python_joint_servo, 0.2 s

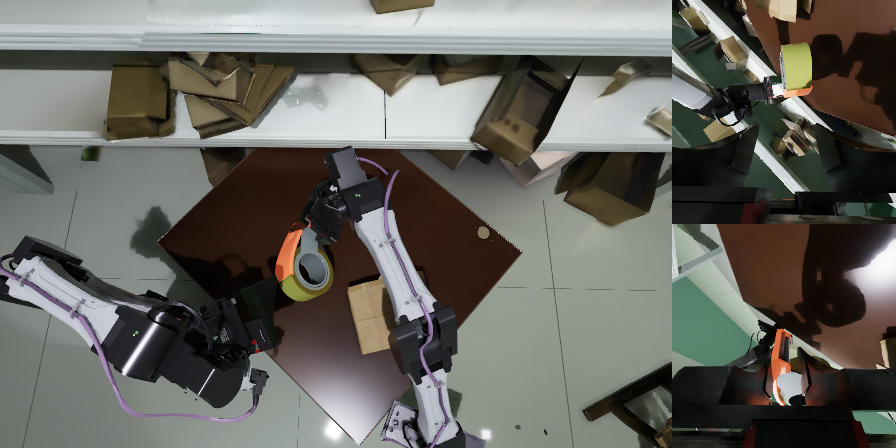R joints 44 132 126 -66 -29 53, 278 112 149, -15 55 -82, -12 -84 -53, 33. L joints -94 62 70 -74 -42 53, 120 116 275, 64 -36 -68, -40 60 -70, 87. Camera 73 -57 1039, 27 12 -96, 39 -92 0
right.servo_j([0.774, 2.307, 2.202, -1.143, -0.515, 0.931])
right.gripper.move(0.033)
left.servo_j([-1.645, 1.075, 1.215, -1.284, -0.732, 0.931])
left.gripper.move(0.087)

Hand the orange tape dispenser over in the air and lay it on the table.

right.servo_j([0.770, 2.243, 2.213, -1.160, -0.585, 0.958])
right.gripper.move(0.000)
left.servo_j([-1.653, 1.078, 1.211, -1.287, -0.736, 0.941])
